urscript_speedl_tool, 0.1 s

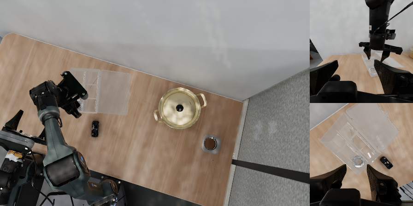R -320 1025 168, 8 99 9, 67 1 -74, 54. L -430 962 95, 27 20 94, 96 4 -29, 100. Camera 1121, 0 99 15, 100 0 0

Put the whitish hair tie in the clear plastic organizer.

speedl(in_tool([0.000, 0.000, 0.000, 0.00, 0.00, 0.00]), a=5) # right
rq_move(119) # right
speedl(in_tool([0.000, 0.000, 0.000, 0.00, 0.00, 0.00]), a=5) # left
rq_move(0) # left
